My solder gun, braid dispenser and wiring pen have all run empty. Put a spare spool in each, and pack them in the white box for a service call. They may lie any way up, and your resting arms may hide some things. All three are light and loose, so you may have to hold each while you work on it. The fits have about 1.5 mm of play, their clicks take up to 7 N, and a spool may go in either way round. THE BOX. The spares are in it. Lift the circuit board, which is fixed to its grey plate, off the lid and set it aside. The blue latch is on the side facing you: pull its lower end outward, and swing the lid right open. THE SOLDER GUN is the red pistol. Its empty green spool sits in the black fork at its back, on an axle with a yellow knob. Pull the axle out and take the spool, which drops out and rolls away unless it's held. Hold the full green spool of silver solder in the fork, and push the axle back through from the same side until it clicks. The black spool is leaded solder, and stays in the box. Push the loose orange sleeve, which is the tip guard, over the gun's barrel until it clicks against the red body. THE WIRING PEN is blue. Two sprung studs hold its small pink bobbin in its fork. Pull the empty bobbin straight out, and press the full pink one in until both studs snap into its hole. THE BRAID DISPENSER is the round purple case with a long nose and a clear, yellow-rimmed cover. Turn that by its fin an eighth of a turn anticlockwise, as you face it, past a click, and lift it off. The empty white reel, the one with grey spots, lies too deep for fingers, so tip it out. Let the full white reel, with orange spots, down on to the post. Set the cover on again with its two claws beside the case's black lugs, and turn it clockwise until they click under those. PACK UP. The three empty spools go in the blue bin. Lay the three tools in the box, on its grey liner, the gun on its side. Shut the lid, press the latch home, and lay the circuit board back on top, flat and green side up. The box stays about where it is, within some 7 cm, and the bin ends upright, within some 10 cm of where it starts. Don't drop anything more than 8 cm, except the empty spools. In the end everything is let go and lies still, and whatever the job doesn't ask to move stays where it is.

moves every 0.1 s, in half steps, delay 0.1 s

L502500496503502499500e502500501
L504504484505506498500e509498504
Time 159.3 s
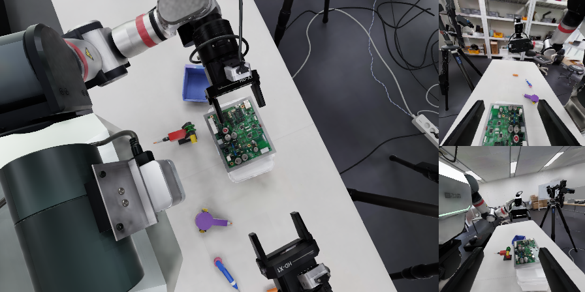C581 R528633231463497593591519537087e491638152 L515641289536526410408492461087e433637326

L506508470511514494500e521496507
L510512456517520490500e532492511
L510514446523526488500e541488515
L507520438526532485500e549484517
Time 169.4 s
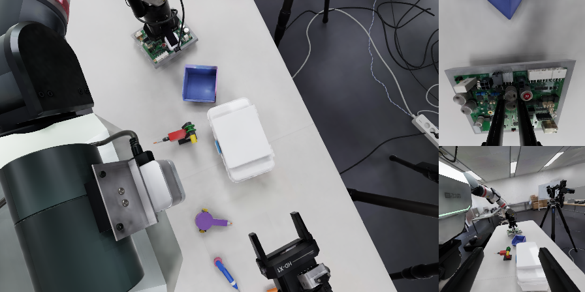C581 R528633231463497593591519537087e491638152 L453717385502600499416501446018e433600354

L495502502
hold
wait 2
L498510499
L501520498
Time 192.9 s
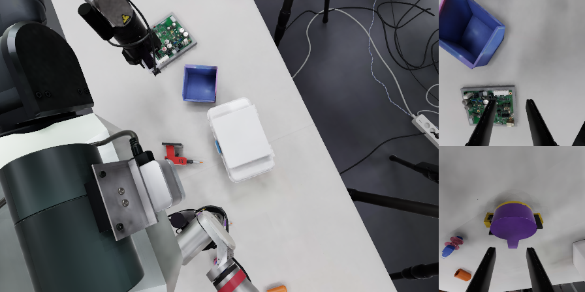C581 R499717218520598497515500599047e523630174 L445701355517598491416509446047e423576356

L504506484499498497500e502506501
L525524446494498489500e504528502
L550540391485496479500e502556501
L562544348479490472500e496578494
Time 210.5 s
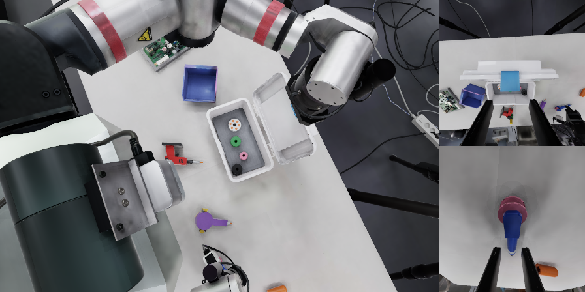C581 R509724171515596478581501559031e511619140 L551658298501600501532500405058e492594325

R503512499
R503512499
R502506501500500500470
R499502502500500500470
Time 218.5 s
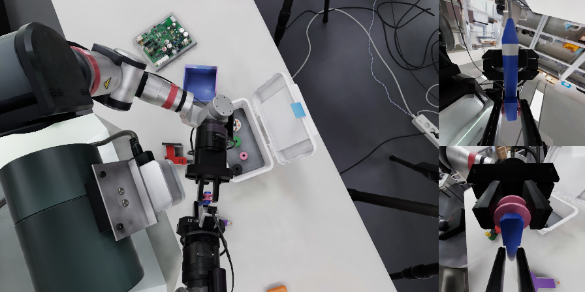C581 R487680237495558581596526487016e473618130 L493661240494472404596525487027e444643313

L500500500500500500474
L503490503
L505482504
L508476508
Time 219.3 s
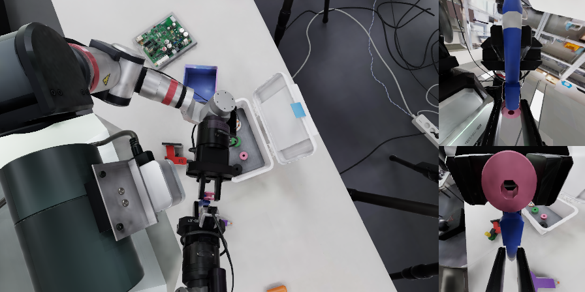C581 R488681237496558582596526487016e473618130 L495655241493473404596525486027e444642316

L503496503
hold
hold
L502502510505498498490e498496510
L503510534518494488490e488484534
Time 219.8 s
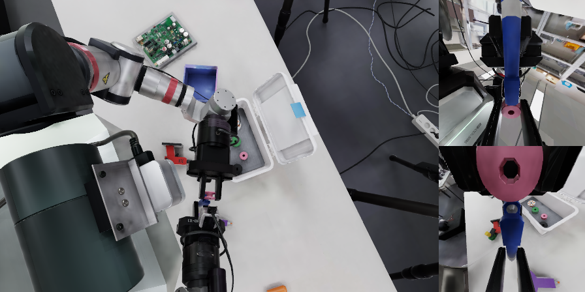C581 R487681237495558582596526487016e473618130 L495654242494474404596525487027e442640319

L503518564534490477490e475468563
L503520590546488469490e466450586
L498514601553490462490e460432594
L495504604557492457490e457418592
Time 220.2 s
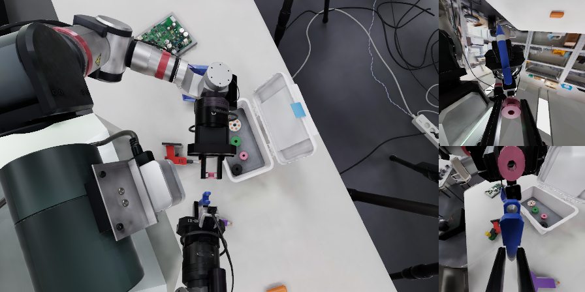C581 R488681237495558582596526487016e473618130 L496658259499505400600505500027e437631332

L492494596557498459490e459410582
L491490579551502463490e467412567
L489488556539504469490e475426548
L490492533523504482490e484452528
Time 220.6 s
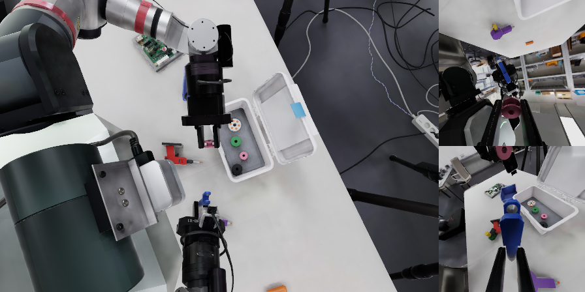C581 R488681237495558582596526487016e473618130 L494656275506539408597478497027e431616346

L496496514509502493490e493482510
hold
hold
hold
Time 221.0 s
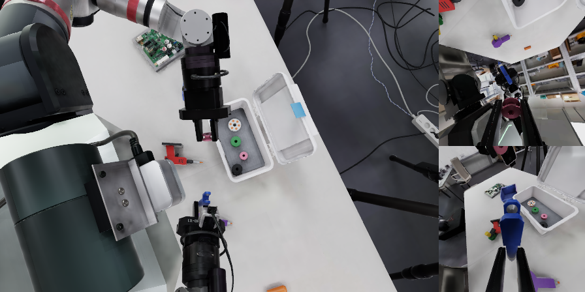C581 R488681237495558582596526487016e473618130 L494656277507543410597475495027e429612349

hold
L502508505503500499490e500502500
L509526519508500492490e501502498
L518552540515500485490e501504498
L523574560522500479490e502506496
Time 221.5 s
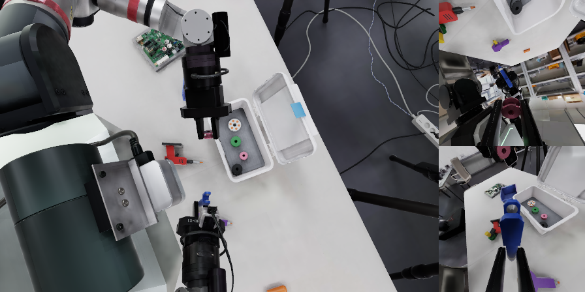C581 R488681237495558582596526487016e473618130 L495661282509548413595470493027e429612348

L524590576530502476490e504508495
L518604590534504475490e504508495
L509610602539508475490e504510495
L496612611544512477490e504510495
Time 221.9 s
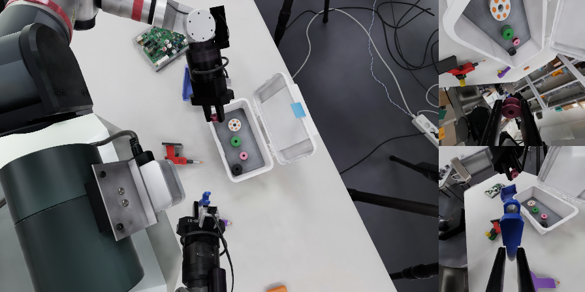C581 R488681237495558582596526487016e473618130 L499680298516563424588457482027e430614348

L484608615543518481490e504510495
L471600614540522487490e507510494
L465588609539522490490e506508496
L461574597535522493490e504508495
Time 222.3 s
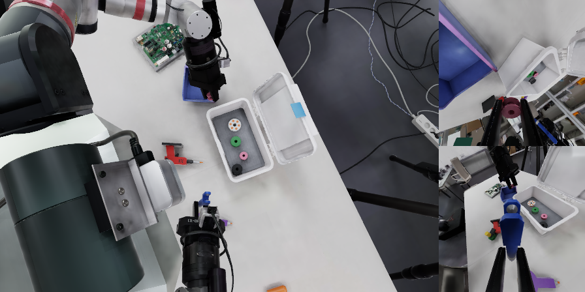C581 R488681237495558582596526487016e473618130 L493704325516584448576456452027e431616346

L462558579528520496490e504508495
L469542558520514500490e503506497
L482524533513508501490e503504497
L497508512e503502499
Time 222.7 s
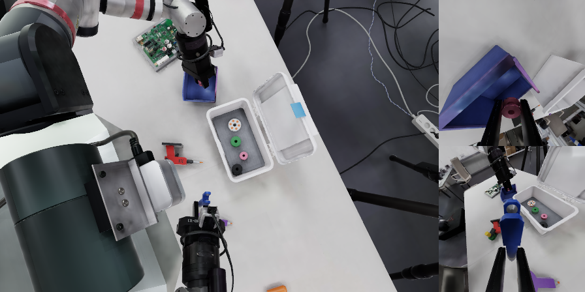C581 R488681237495558582596526487016e473618130 L487713338512591459570464439027e431617346

hold
hold
hold
hold
hold
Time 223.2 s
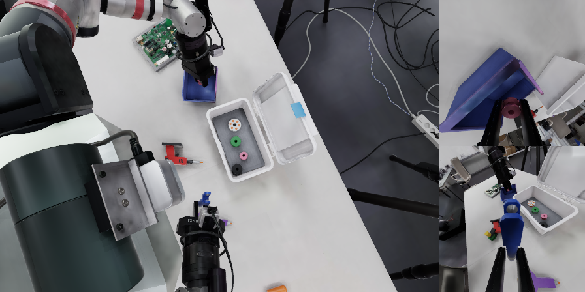C581 R488681237495558582596526487016e473618130 L487713339511591461569464437027e431617346

hold
L500500500500500500519
L500500500500500500519
L500500500500500500515
hold
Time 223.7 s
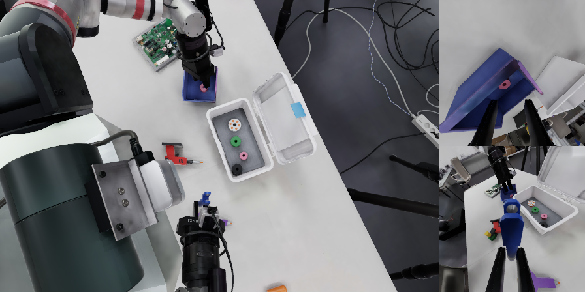C581 R488681237495558582596526487016e473618130 L487713339511591461569464437044e431617346

hold
hold
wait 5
L512492488499506497500e506500500
L540472456496522494500e523496503
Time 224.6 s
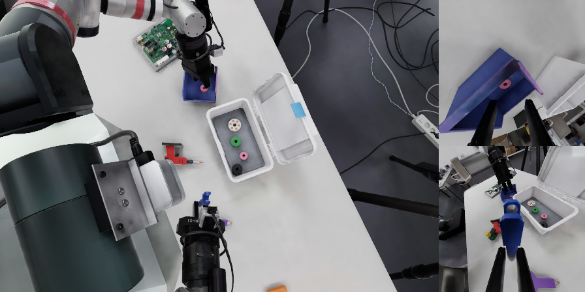C581 R488681237495558582596526487016e473618130 L488713338512591460568464437044e433616346

L569444419496544490500e544488508
L584420390497562486500e561480510
L575404380503570484500e570472510
L554400384507574483500e570464510
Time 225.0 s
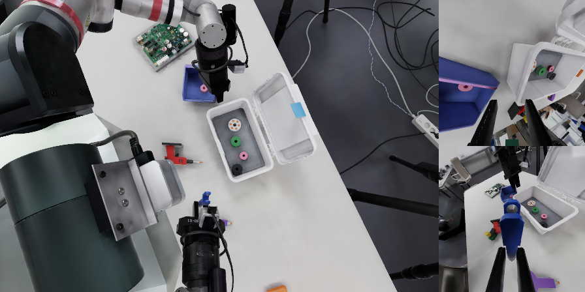C581 R488681237495558582596526487016e473618130 L503698316502590455534457416044e443613347

L530406398511572485500e569462507
L515420419513564486500e559462503
L502438444511550489500e545468502
L497464471509530493500e526478500
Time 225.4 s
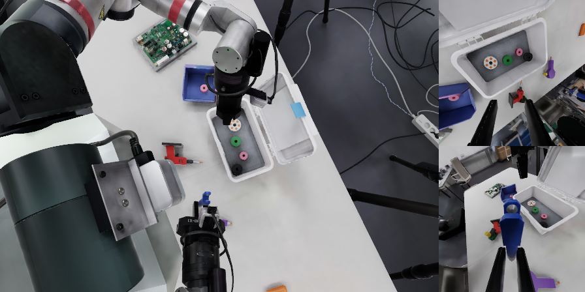C581 R488680237495558582596526487016e473618130 L506681298492593463489463408044e454607348

L499488493505510498500e508490501
hold
hold
hold
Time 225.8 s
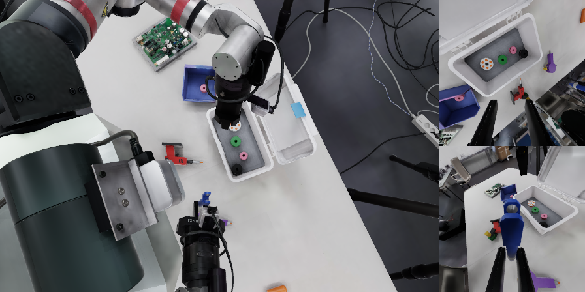C581 R488680237495558582596526487016e473618130 L506679297491594466484465408044e458606347

hold
L502510494501506498500e506504496
L514536478502520494500e527518481
L528568455505538489500e554534460
L535592437508554486500e576540439
L537606429514570482500e587538422
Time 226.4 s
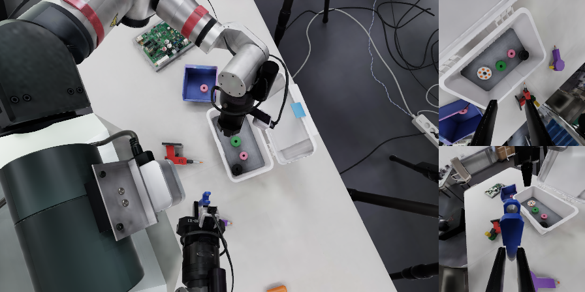C581 R488680237495558582596526487016e473618130 L511692289490595472459470414044e467610340

L537604433520580478500e588530409
L539590443525584478500e580522404
L542570457525580478500e568512407
L540548467521566481500e550504423
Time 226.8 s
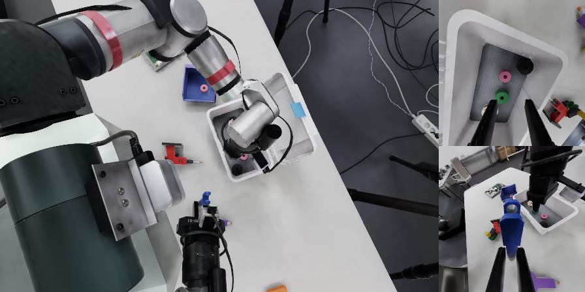C581 R488680237495558582596526487016e473618130 L519711278495600493413492451044e482615324

L529528484516540487500e529502452
L514510493507516494500e511500479
L503502499
hold
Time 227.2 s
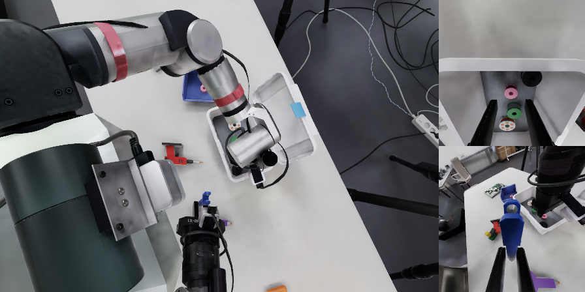C581 R488680237495558582596526487016e473618130 L522715276500600501406500466044e487616316

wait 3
L500506500
L500512500
L497518501
L496518500
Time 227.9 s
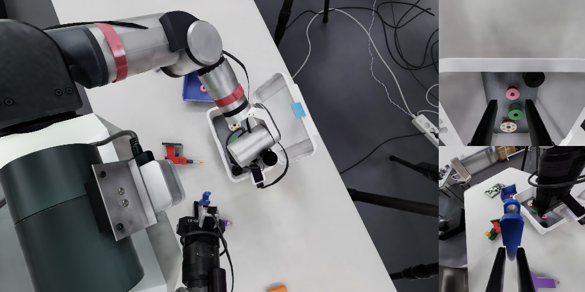C581 R488680237495558582596526487016e473618130 L523716276501600501406501466044e487617315

L496522500
L496526498
L496518498
L496516498
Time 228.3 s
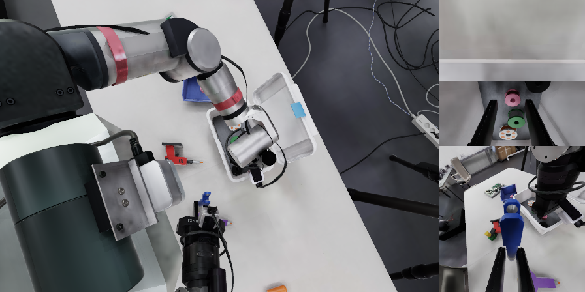C581 R488680237495558582596526487016e473618130 L523720277501600501406501466044e486619313

L496520498
L494518498
L497514497
L497514497
